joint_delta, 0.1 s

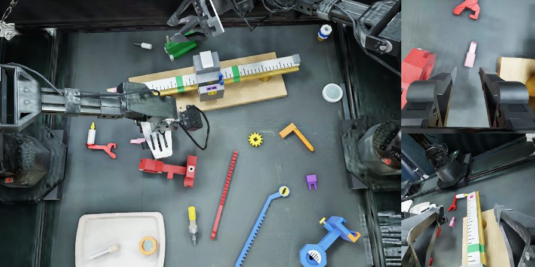R joints -46 26 -3 -91 -59 98, 265 62 222, -28 93 -25, 87 14 -46, 65. L joints 8 18 15 3 75 -8, 54 153 59, 0 34 -94, 97 22 8, 29. Camera -171 13 885, 27 -1 -96, -3 -100 0

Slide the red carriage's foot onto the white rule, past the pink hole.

L488485491495491385501
